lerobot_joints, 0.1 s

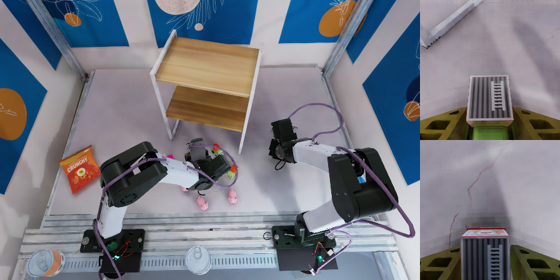R joints 12 88 37 -14 16 29, 314 -289 18, 45 -18 -88, -35 -94 1, 31. L joints -59 117 56 -3 -56 -60, 312 46 17, 83 21 -51, 24 -97 -1, 31. Camera -110 -11 850, 50 0 -87, -2 -100 -1
{"right_j1.pos": 11.5, "right_j2.pos": 88.1, "right_j3.pos": 36.9, "right_j4.pos": -13.7, "right_j5.pos": 15.5, "right_j6.pos": 29.3, "right_grip.pos": 34, "left_j1.pos": -59.5, "left_j2.pos": 117.2, "left_j3.pos": 56.1, "left_j4.pos": -2.9, "left_j5.pos": -56.1, "left_j6.pos": -59.9, "left_grip.pos": 34}

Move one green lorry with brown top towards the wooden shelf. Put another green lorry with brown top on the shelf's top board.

{"right_j1.pos": 13.1, "right_j2.pos": 80.7, "right_j3.pos": 40.2, "right_j4.pos": -24.6, "right_j5.pos": 16.2, "right_j6.pos": 30.8, "right_grip.pos": 27, "left_j1.pos": -61.4, "left_j2.pos": 110.8, "left_j3.pos": 58.6, "left_j4.pos": -14.6, "left_j5.pos": -56.9, "left_j6.pos": -63.1, "left_grip.pos": 28}
